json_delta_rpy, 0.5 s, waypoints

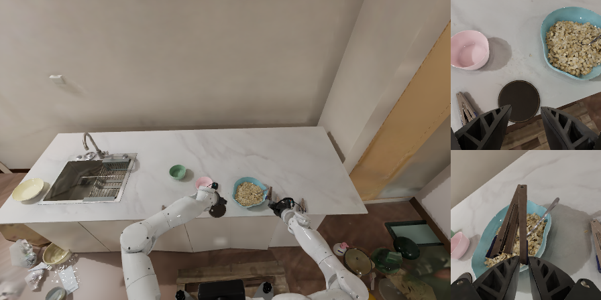R 577 -310 126, 81 30 -50, -4 -83 -55, 7. L 577 5 191, 48 -20 -85, -39 -92 0, 30. Camera -65 -10 1250, 69 -4 -72, -8 -100 -2

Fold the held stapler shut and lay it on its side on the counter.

{"right": {"position": {"x": -3.9, "y": -77.6, "z": -14.3}, "rotation": {"roll": -8.9, "pitch": 5.8, "yaw": -2.8}, "grip": 0.00}, "left": {"position": {"x": -0.1, "y": -0.3, "z": 0.0}}}
